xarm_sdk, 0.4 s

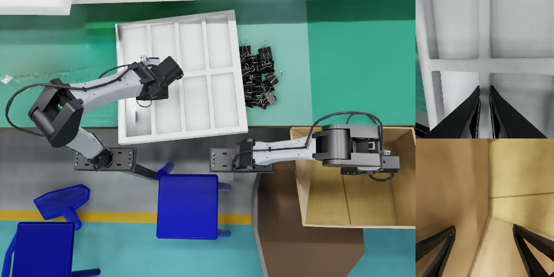R 56 -619 -128, 40 -12 -91, -92 1 -40, 98. L 232 72 33, 30 23 -93, 11 -97 -21, 18. Camera -140 -198 1041, 20 8 -98, 2 -100 -7
right.set_servo_cartesian([56.3, -619.4, -128.4, -156.2, -6.1, -93.6])
right.set_gripper_position(845)
left.set_servo_cartesian([231.8, 71.5, 32.8, -167.4, -18.4, 2.5])
left.set_gripper_position(157)

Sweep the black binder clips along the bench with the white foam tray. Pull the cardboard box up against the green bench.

right.set_servo_cartesian([56.3, -619.2, -128.7, -156.2, -6.1, -93.7])
right.set_gripper_position(850)
left.set_servo_cartesian([253.4, -28.8, 49.3, -171.7, -21.9, 7.1])
left.set_gripper_position(121)
